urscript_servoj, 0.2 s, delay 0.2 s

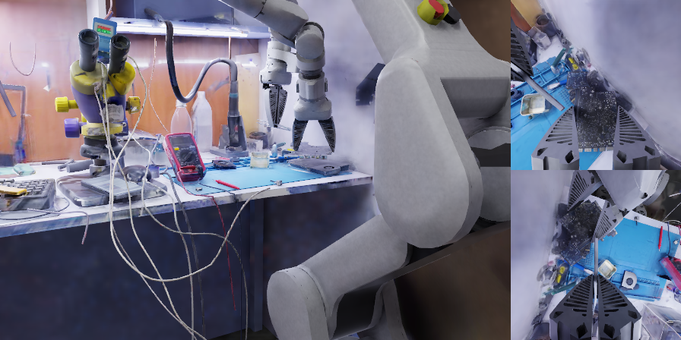R joints 63 16 162 -49 -14 61 -40, 571 -169 136, -3 9 -100, -26 96 9, 8. L joints -42 -1 114 -93 -141 14 49, 445 -234 71, 34 -32 -88, -61 -79 5, 97. Camera -643 540 288, 86 -46 -21, -47 -88 1
servoj([1.1031, 0.2843, 2.8354, -0.8606, -0.2479, 1.0709, -0.7023]) # right
rq_move(239) # right
servoj([-0.7345, -0.0154, 1.9973, -1.6225, -2.4587, 0.2508, 0.8527]) # left
rq_move(49) # left

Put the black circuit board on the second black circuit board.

rq_move(248) # right
servoj([-0.6664, -0.1238, 2.0124, -1.4763, -2.4501, 0.2483, 0.8318]) # left
rq_move(136) # left
